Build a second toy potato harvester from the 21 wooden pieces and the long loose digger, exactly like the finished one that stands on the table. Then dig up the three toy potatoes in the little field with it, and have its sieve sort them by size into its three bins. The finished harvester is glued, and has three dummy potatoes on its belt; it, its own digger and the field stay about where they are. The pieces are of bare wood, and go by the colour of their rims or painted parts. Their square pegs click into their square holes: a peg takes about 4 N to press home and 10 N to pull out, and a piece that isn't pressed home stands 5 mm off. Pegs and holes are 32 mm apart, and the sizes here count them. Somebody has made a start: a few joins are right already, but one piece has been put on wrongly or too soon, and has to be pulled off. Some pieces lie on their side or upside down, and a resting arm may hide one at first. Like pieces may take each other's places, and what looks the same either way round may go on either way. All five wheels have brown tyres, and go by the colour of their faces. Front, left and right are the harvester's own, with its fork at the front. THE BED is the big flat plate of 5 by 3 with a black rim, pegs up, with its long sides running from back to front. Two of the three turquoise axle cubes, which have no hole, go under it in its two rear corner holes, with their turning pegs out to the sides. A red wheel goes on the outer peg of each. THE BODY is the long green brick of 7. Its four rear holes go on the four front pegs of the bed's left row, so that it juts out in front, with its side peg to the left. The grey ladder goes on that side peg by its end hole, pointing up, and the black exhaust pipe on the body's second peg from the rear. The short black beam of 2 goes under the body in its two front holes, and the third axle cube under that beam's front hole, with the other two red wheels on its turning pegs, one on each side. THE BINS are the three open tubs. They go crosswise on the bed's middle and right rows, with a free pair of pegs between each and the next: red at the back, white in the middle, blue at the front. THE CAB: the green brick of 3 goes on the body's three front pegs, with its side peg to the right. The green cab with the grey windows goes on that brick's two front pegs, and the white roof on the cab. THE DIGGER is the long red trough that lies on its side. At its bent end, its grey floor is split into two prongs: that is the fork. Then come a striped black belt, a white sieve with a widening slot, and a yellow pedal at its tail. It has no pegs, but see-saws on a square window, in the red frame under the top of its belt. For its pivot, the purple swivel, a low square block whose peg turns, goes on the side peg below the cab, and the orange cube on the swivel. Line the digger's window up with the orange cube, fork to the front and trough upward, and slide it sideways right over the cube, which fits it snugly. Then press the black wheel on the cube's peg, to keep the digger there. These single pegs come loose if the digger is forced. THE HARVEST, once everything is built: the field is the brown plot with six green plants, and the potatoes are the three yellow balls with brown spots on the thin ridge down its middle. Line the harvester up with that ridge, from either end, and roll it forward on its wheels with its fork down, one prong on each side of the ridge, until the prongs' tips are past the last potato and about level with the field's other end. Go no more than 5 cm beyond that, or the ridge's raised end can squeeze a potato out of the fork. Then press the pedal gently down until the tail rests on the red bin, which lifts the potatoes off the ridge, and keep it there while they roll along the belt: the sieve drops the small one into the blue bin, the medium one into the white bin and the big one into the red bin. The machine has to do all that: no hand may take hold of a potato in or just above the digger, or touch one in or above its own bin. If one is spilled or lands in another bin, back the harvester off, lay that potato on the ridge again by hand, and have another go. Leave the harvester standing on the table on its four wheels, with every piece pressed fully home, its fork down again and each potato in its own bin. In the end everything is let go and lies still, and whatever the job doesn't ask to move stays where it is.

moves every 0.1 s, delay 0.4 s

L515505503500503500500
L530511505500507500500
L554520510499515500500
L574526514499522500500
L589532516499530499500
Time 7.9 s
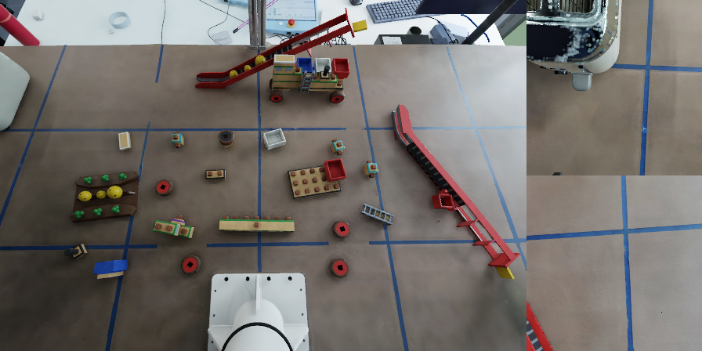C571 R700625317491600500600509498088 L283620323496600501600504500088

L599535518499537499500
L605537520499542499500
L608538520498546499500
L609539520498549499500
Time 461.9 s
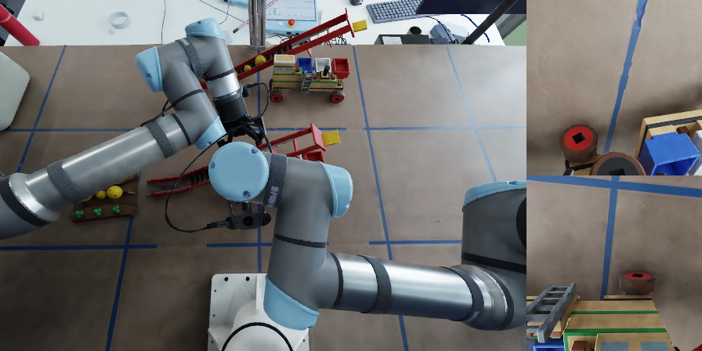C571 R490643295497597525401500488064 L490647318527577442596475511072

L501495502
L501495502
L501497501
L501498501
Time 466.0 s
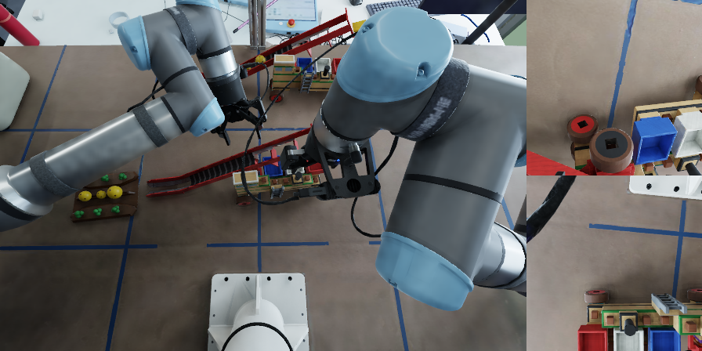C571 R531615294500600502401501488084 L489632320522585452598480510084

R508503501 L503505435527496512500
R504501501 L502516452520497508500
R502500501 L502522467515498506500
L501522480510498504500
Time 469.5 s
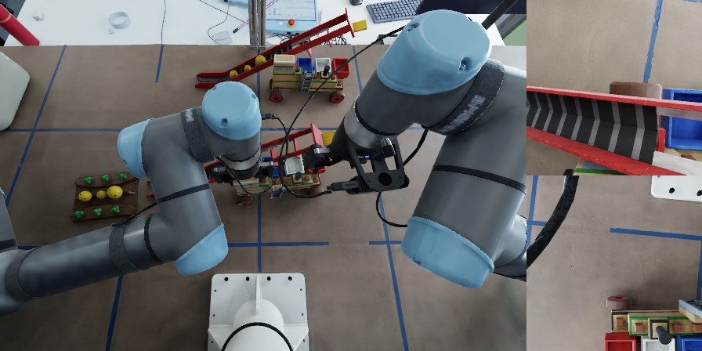C571 R540618294500600500401500488084 L490642296500600500599501512068

hold
hold
hold
hold
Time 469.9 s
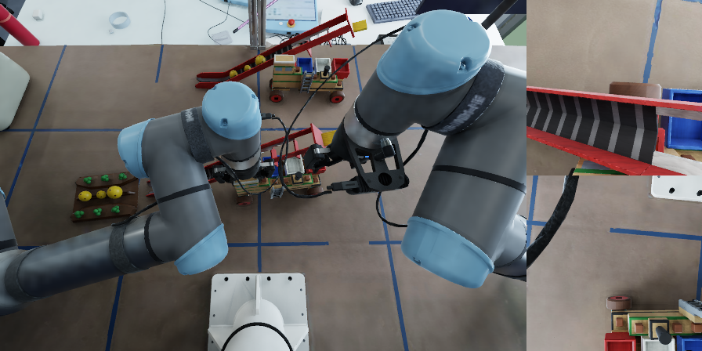C571 R540618294500600500401500488084 L490642296500600500599500512064

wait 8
L497498499
L494497499500500501490
L490497498
L488497498
L487497498
L486497498
L486497498
L486497499
L486497499
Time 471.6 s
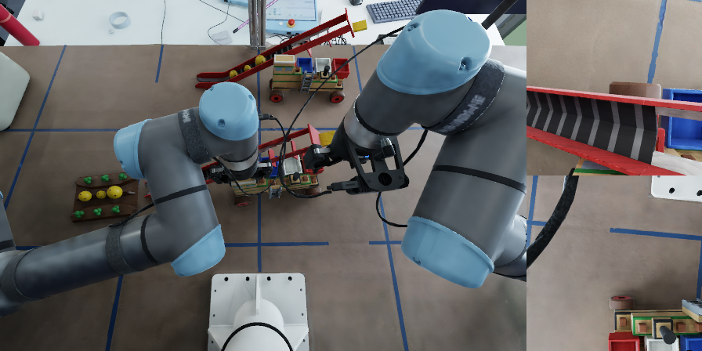C571 R540618294500600500401500488084 L487642295499600500599501512064

L486497498
L486497498
L486497498500499500490
L489497499
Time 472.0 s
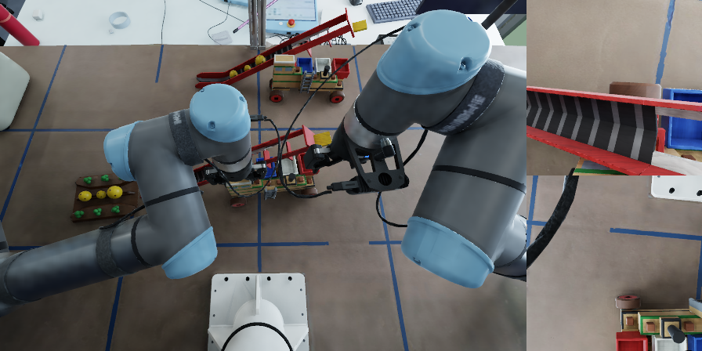C571 R540618294500600500401500488084 L484642294498600500599502512064

L493497500
L496498500
L498497501
L499497501
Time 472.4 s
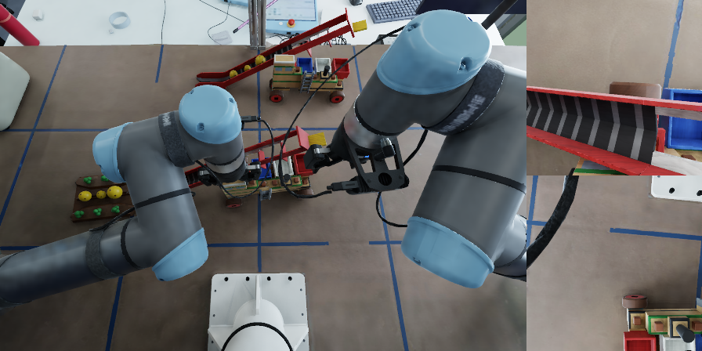C571 R540618294500600500401500488084 L481642294498600500599502512064

L499497501
L499497501
L500498501
hold
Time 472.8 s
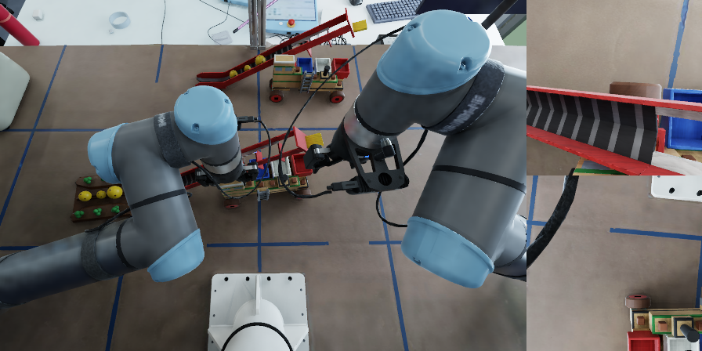C571 R540618294500600500401500488084 L480642294498600499599502513064

hold
hold
hold
hold
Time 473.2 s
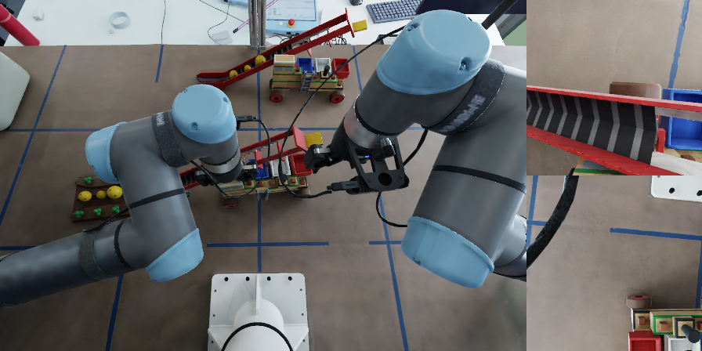C571 R540618294500600500401500488084 L480642294498600499599502513064

L500501499501500499490
L500503499
L499504499501500498490
L497506498501500498490
L494506497
L492504496
L489503496
L487503496
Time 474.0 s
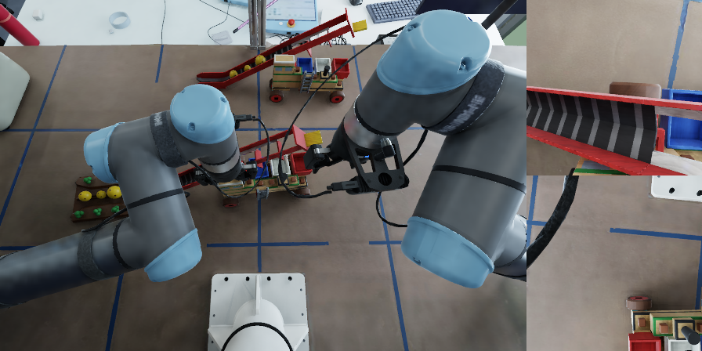C571 R540618294500600500401500488084 L480642294499600500599500513064

L484503496
L482503496
L478503496
L475503495
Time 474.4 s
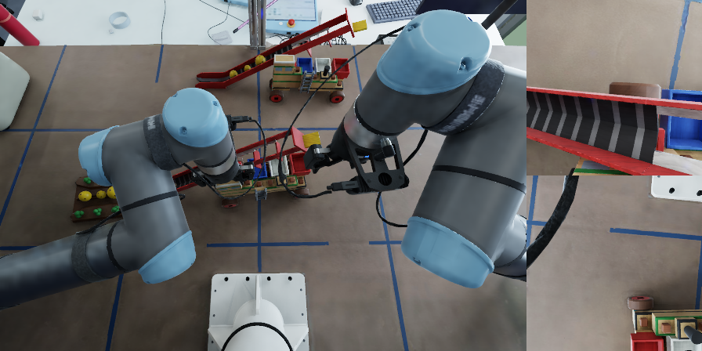C571 R540618294500600500401500488084 L478642294501600501599499513064

L472503495
L471503495
L470502495
L471502495
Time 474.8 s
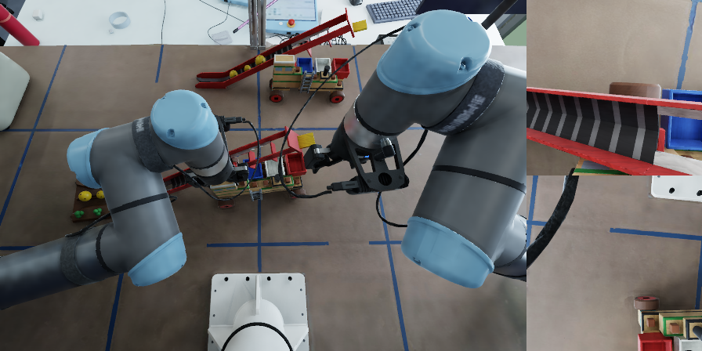C571 R540618294500600500401500488084 L474642293501600501599499513064

L470502495
L470502495
L470502495
L470502495
